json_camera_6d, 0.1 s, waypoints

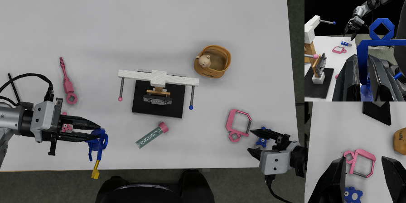R 237 94 939, -71 -24 66, 4 -95 -31, 43. L -110 57 760, 98 14 13, -9 95 -31, 13. Camera 1028, 0 -18 -98
{"right": {"position": [0.237, 0.094, 0.939], "rotation": [-0.704, 0.189, -0.684, 0.042, -0.951, -0.305], "gripper": 0.043}, "left": {"position": [-0.110, 0.057, 0.760], "rotation": [0.167, -0.290, -0.942, -0.090, 0.947, -0.308], "gripper": 0.013}}

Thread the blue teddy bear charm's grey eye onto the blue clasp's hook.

{"right": {"position": [0.255, 0.101, 0.952], "rotation": [-0.737, 0.428, -0.523, -0.363, -0.903, -0.228], "gripper": 0.043}, "left": {"position": [-0.110, 0.057, 0.760], "rotation": [0.160, -0.294, -0.942, -0.083, 0.947, -0.309], "gripper": 0.000}}
